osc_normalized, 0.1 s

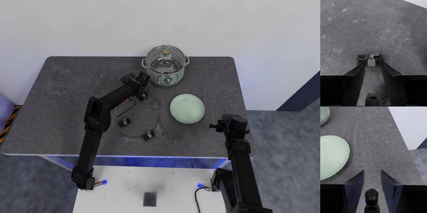R 270 -358 124, 75 -14 -65, -19 -98 0, 31. L 538 144 56, 61 38 -69, 53 -85 1, 31. Camera -122 -44 926, 52 1 -86, 1 -100 -1

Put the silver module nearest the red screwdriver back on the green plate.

[0.000, 0.000, 0.000, 0.000, 0.000, 0.000, 0.28, -0.001, 0.002, -0.002, -0.003, -0.001, -0.003, 0.28]
